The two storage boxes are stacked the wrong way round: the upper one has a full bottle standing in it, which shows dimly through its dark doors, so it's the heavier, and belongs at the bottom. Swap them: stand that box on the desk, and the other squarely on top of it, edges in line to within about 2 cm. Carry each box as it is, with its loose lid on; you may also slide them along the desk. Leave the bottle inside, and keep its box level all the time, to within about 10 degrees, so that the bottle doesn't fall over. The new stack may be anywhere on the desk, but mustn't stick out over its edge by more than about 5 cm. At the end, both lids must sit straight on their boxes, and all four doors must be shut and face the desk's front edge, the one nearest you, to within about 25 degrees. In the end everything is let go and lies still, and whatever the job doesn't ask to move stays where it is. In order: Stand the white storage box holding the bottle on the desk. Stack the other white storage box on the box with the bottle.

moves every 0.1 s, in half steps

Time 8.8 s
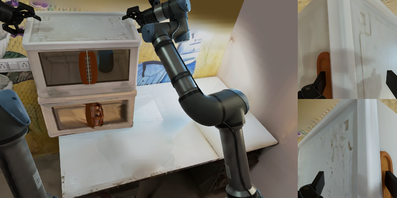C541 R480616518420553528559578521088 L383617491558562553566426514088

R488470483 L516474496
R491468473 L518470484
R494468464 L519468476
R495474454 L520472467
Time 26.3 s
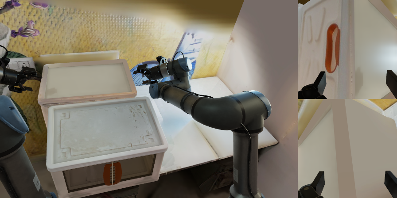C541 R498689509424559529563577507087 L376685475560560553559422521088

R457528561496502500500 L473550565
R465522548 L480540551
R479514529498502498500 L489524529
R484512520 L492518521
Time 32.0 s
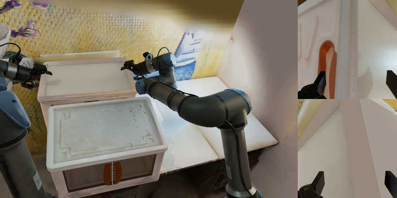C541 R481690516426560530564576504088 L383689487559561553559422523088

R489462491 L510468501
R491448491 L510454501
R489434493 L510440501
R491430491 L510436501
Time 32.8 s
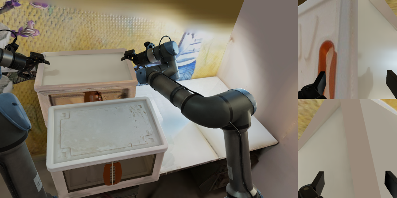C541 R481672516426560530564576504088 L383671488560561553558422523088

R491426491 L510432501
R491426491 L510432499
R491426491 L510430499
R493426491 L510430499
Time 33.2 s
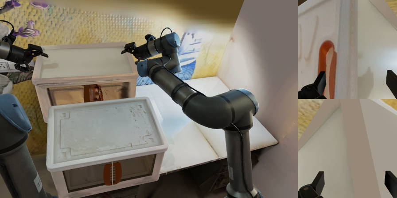C541 R481662516426560530564576504088 L383661487559561553559422523088

R493426491 L508430501
R493426491 L508430501
R493426491 L508430501
R493426491 L508432499
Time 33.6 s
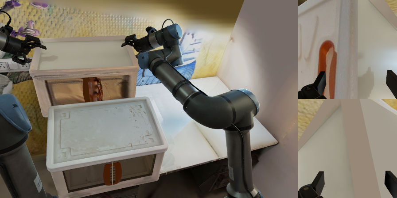C541 R481651516426560530564576504088 L383650488559561553559422523088

R493426491 L510432499
R493426491 L510432499
R493428491 L508432501
R491430491 L508434501
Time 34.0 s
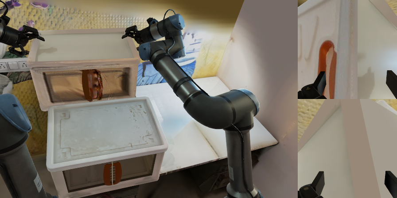C541 R481640516426560530564577505088 L383640487559561553559422523088

R491436493 L508434501
R491436493 L508434501
R491436493 L508434501
R493436493 L508436501
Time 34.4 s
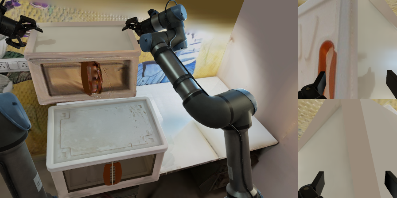C541 R481628516426560530564577505088 L383628488559561553559422523088

R493436491 L508434497
R493436489 L510434497
R496438478 L511438487
R499442470 L512442479
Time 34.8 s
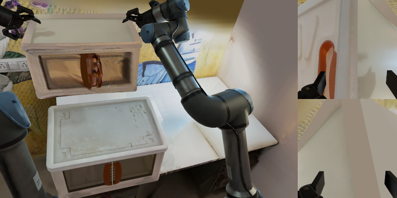C541 R482618514426560530564577505088 L384618486560561553559422523088

R500458464 L515456472
R502462462 L517462470
R502472462 L517472470
R500474464 L517476470
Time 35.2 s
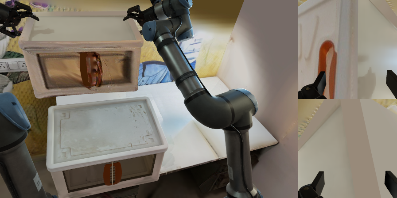C541 R483614509426560530564577505088 L385613481559561553559422523088

R502478462 L517480470
R503484459 L518486468
R503488457 L518490466
R503486459 L520490465
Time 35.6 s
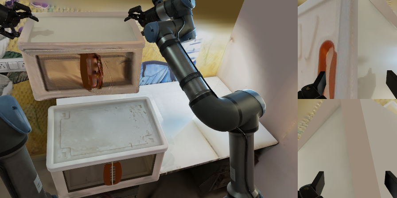C541 R485613504426560530564576505088 L387612476559561553559422523088

R503486459 L518488466
R503488459 L518488466
R503488459 L518488468
R503490459 L518490468
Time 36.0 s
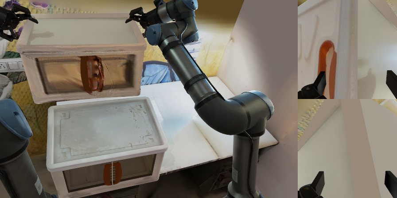C541 R487612498426560530564577505088 L389612470559561553559423523088

R501490470 L516492478
R501490470 L517492476
R503490470 L519492476
R507492459 L522492467
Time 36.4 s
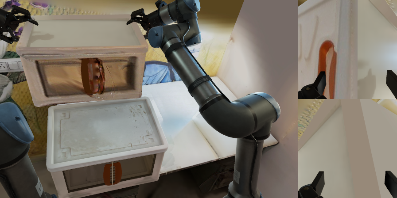C541 R488612494426560530564576505088 L390611466559561553559423523088

R507490459 L523492469
R507492459 L522492467
R506490461 L523492469
R506492461 L522492467
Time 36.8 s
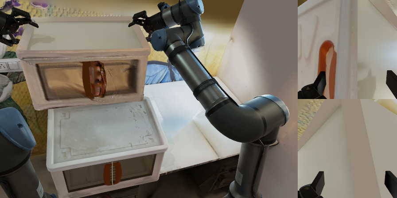C541 R491612489426560530564576505088 L393611460559561553559423523088

R508490461 L523492469
R503492470 L519492476
R503492470 L520492478
R503492470 L519492476
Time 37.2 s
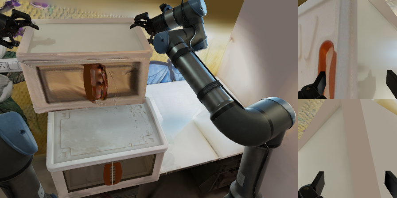C541 R493612484426560530564576505088 L395611456559561553559423523088

R508492461 L523492469
R508490461 L522492467
R508492461 L522492467
R508492461 L522492467
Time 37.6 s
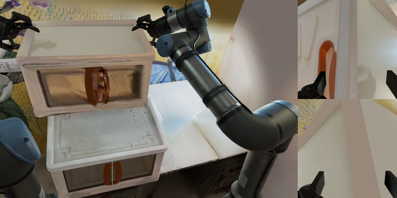C541 R495612480426560530564576505088 L397611451559561553559423523088

R508492461 L523492469
R508492461 L523494469
R505492471 L518494478
R505492471 L518494478
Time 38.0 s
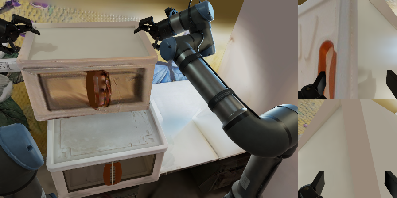C541 R498612474426560530564576505088 L400611446559561553559423523088

R505492469 L519492476
R508494461 L521492469
R508492461 L520492467
R508494461 L520494467
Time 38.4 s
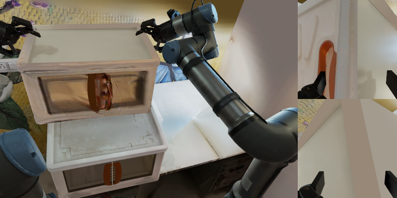C541 R500612469426560530564576505088 L402611441559561553559423523088

R510492463 L522494467
R510494463 L523494469
R510492463 L523494469
R505494471 L518494478
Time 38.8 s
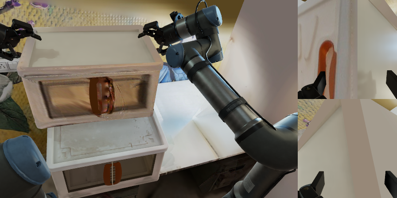C541 R502612464426560530564576505088 L405611436559561553559423523088

R505492471 L518494478
R505494469 L517494476
R508494461 L521494469
R508494461 L521494469
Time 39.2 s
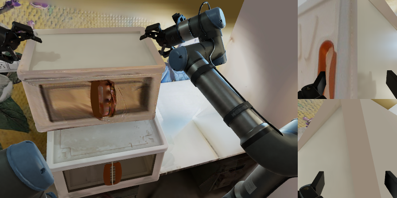C541 R504612460426560530564576505088 L407611431559561553559423523088

R510494463 L521494469
R510494463 L520494467
R510494463 L520492467
R510494463 L521494469
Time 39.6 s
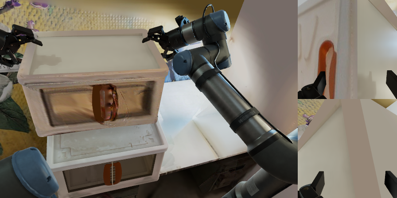C541 R507612455426560530564577505088 L409611426560561553559423523088

R505494473 L518494478
R505496473 L518496478
R507496469 L517496476
R510496461 L521496469
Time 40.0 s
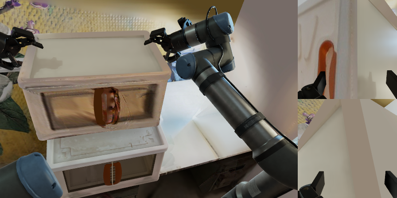C541 R509612450426560530564577505088 L412611421560561553559423523088

R510496463 L521496469
R510496463 L521496469
R510498463 L520496467
R510498463 L519496470
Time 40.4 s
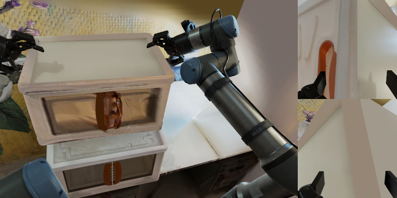C541 R511612445426560530564577505088 L414611417560561553559422523088

R510498463 L519496470
R505496473 L516496478
R505500473 L516500478
R505506473 L516506478
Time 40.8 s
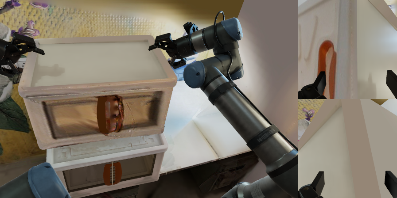C541 R514612441426560530564577505088 L416611412560561553559422523088

R510510465 L519510472
R509508469 L517508474
R507506471 L515506476
R505504475 L514506478
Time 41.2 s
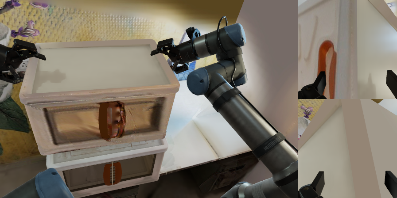C541 R516615436426560530564577505088 L418613408560561553559422523088

R505504475 L514506480
R503502477 L514506482
R504502479 L512504485
R502502480 L510504485
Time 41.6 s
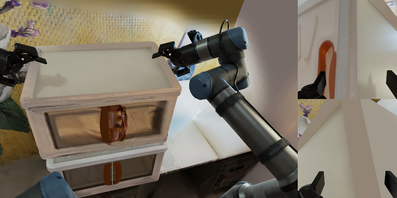C541 R517616433426560530564577505088 L420615405560561553559422523088

R502502482 L511502487
R500500484 L511502489
R499502488 L509504493
R499504490 L507506495
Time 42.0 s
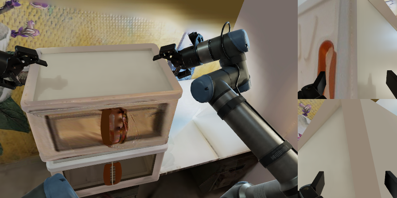C541 R518617432426560530564576505088 L420616403560561553559422523088

R497506490 L506506495
R497502492 L506504497
R497502492 L506504497
R497502492 L506504497
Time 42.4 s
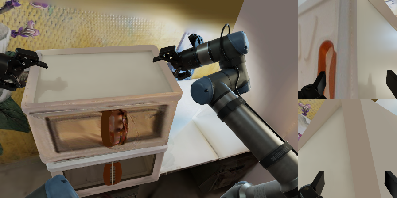C541 R518619431426560530564577505088 L421617403560561553559422523088

R497502492 L506504497
R497502492 L506504497
R497500492 L504504500
R497502492 L506502497
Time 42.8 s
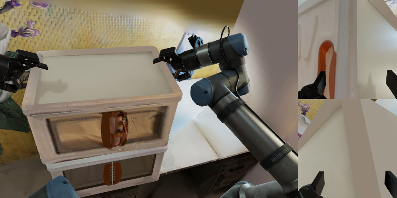C541 R518620431426560530564577505088 L421618402560561553559422523088

R495500494 L504502498
R495502494 L506502497
R495500493 L504504500
R497502492 L506504499
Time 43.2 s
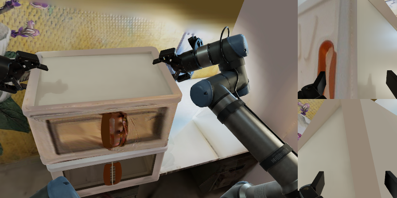C541 R518620431426560530564577505088 L421619402560561553559422523088

R497502492 L506502499
R497502494 L508502497
R497502494 L506502497
R497502494 L506500497
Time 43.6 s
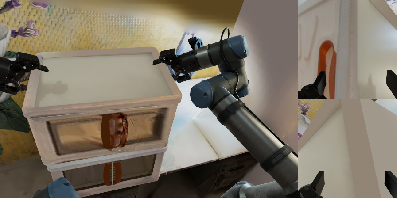C541 R518621431426560530564577505088 L421620402560561553559422523088

R497500494 L506498499
R497500494 L506496499
R497500494 L506496499
R500500500500500500500 L500500500
hold
R502500500 L498500500
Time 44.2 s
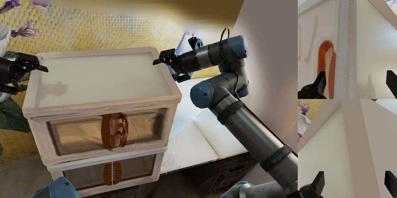C541 R518621431426560530564577505088 L421620402560560553559422522088

L498502500
hold
hold
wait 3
R515498504 L485498496
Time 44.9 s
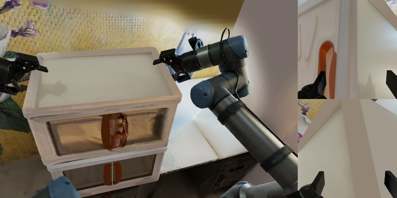C541 R518621431426560530564577505087 L420621402560560553558422522088

R529498509 L471496491
R560490517 L440488483
R577484523 L421482477
R588468528 L408468474
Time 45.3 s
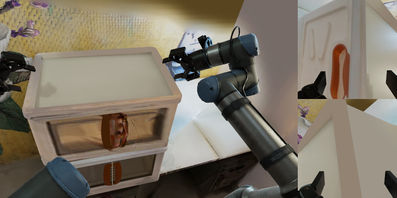C541 R529619434426560530564577505087 L410618399560560553558422522088

R584458527 L415458476
R567458521 L433458481
R552466516 L448464486
R529480509 L469478491
